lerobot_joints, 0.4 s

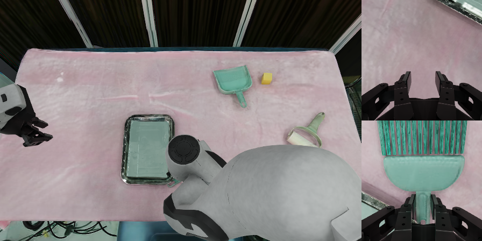R joints 20 17 13 -150 -16 166 60, 346 -4 20, 1 0 -100, -84 -54 -1, 23. L joints 17 -2 9 -143 -20 140 54, 440 421 173, 12 -18 -98, -85 -53 -1, 39. Camera 204 -6 833, 39 2 -92, 3 -100 -1
{"right_j1.pos": 19.6, "right_j2.pos": 16.8, "right_j3.pos": 12.7, "right_j4.pos": -150.3, "right_j5.pos": -16.2, "right_j6.pos": 166.3, "right_j7.pos": 59.8, "right_grip.pos": 27, "left_j1.pos": 16.7, "left_j2.pos": -2.0, "left_j3.pos": 8.7, "left_j4.pos": -142.5, "left_j5.pos": -19.7, "left_j6.pos": 140.5, "left_j7.pos": 53.8, "left_grip.pos": 46}

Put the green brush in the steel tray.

{"right_j1.pos": 13.2, "right_j2.pos": -1.0, "right_j3.pos": 22.8, "right_j4.pos": -156.2, "right_j5.pos": 1.6, "right_j6.pos": 155.0, "right_j7.pos": 43.8, "right_grip.pos": 0, "left_j1.pos": 16.7, "left_j2.pos": -2.0, "left_j3.pos": 8.7, "left_j4.pos": -142.5, "left_j5.pos": -19.7, "left_j6.pos": 140.5, "left_j7.pos": 53.8, "left_grip.pos": 46}
